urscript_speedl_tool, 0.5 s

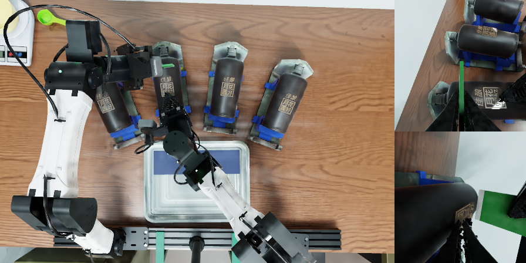R -78 711 127, -32 30 90, -17 -95 26, 0. L -95 643 191, 77 59 24, 11 25 -96, 4. Camera 851, 0 100 4, 100 0 0

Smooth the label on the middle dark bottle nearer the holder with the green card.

speedl(in_tool([-0.007, 0.069, -0.025, -0.16, -0.01, 0.07]), a=5) # right
rq_move(255) # right
speedl(in_tool([0.067, 0.008, -0.032, 0.05, 0.09, 0.08]), a=5) # left
rq_move(255) # left
